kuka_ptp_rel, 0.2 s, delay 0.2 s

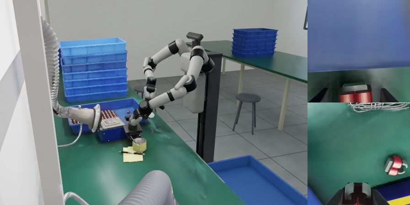R joints -54 22 -77 -107 -46 8 -81, 375 77 91, 17 -3 -99, 30 95 2, 20. L joints -48 37 -57 -65 1 6 -61, 514 213 20, 1 -33 -94, -100 -3 0, 35. Camera 890 1714 818, -31 -89 -34, -94 33 0

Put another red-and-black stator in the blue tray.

R: PTP_REL {A1 -2.38, A2 8.38, A3 -0.49, A4 -3.35, A5 4.04, A6 6.12, A7 2.19}
R: GRIP(7.8)
L: GRIP(37.0)
